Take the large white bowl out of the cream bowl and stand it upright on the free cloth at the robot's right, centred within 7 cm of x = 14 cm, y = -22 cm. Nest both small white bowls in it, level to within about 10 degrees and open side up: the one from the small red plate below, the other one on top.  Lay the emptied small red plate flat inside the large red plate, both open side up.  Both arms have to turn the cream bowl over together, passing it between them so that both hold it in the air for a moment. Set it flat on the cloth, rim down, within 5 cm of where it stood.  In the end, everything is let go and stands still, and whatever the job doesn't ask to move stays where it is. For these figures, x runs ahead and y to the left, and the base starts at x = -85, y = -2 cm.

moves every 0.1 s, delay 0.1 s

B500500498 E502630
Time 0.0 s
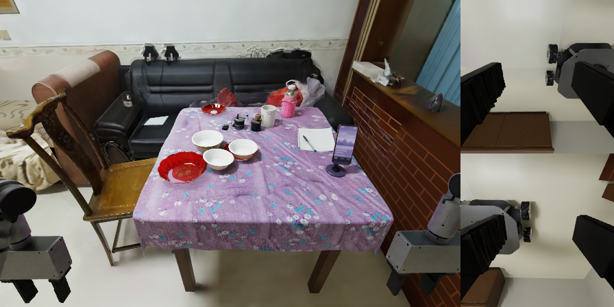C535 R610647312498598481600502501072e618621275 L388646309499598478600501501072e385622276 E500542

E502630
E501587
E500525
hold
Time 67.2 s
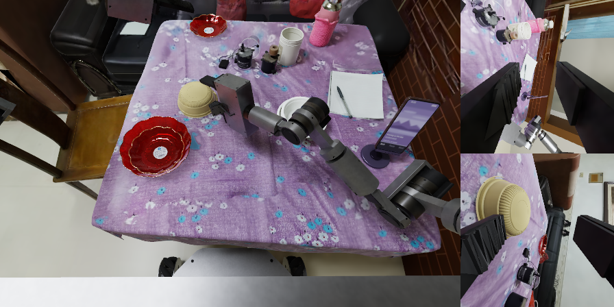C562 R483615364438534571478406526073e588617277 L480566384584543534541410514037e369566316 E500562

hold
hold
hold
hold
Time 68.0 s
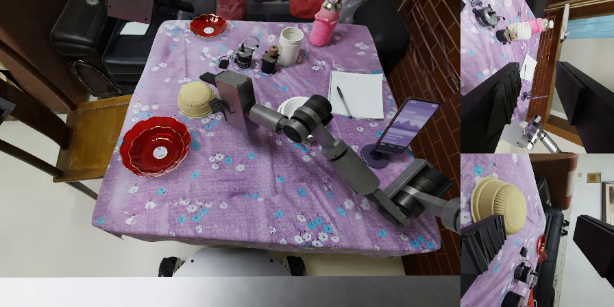C562 R483615364438534571478406526073e588617277 L480566384584543534541410514037e369566316 E500562

hold
hold
hold
hold
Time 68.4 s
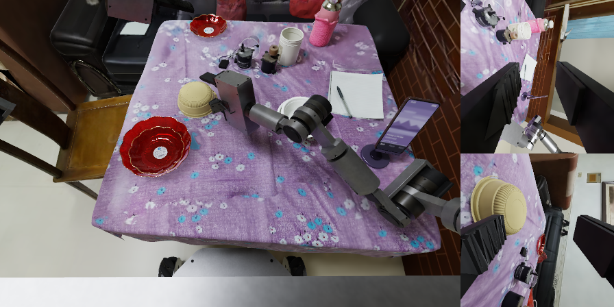C562 R483615364438534571478406526073e588617277 L480566384584543534541410514037e369566316 E500562

done
